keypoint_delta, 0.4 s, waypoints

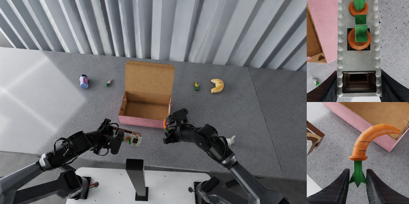R 90 681 298, -43 81 40, 83 19 52, 21. L -170 692 297, 20 82 54, -32 58 -75, 46. Camera 834, 2 83 56, 100 -3 0

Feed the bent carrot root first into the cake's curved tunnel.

R432506475477489467428479459 L459492479535391615510433528
